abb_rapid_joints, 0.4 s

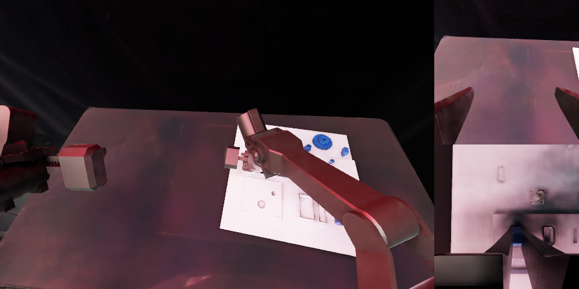R joints 21 122 90 -38 10 28, 459 -111 29, 38 -5 -92, -16 -99 -1, 6. L joints -1 69 73 -45 0 0, 348 246 273, 75 -2 -66, -1 -100 1, 86. Camera 185 -16 545, 56 4 -83, 3 -100 -3
T_ROB_R: MoveAbsJ [20.8,122.1,89.5,-37.6,10.3,27.9], vmax, fine, tool0;
T_ROB_R: g_MoveTo 6.3;
T_ROB_L: MoveAbsJ [-0.5,69.2,72.9,-44.8,0.3,-0.5], vmax, fine, tool0;
T_ROB_L: g_MoveTo 86.0;

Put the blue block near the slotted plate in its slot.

T_ROB_R: MoveAbsJ [20.8,122.0,90.1,-38.8,10.3,28.0], vmax, fine, tool0;
T_ROB_R: g_MoveTo 20.3;
